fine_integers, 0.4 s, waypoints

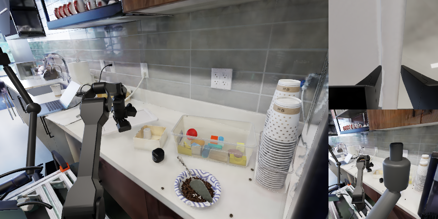R 371 387 62, 10 28 -96, -36 -88 -29, 22. Camera -52 -325 493, 68 62 -40, 66 -75 -6
37067,38680,6194,-27934,5501,-639,2241

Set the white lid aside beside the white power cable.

36851,39312,2469,-28338,5592,-615,0
